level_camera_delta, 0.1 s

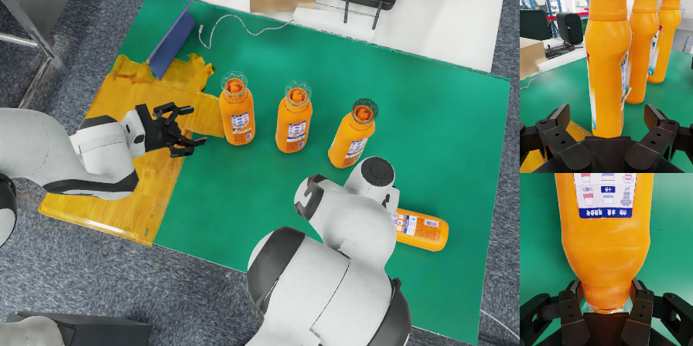R 238 1184 295, 0 100 -1, -27 -1 -96, 51. L -161 1060 496, 86 33 39, 41 1 -91, 85. Camera 1223, 0 95 32, 100 0 0

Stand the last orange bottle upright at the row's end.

R502505502501500500460 L500500500500500500500
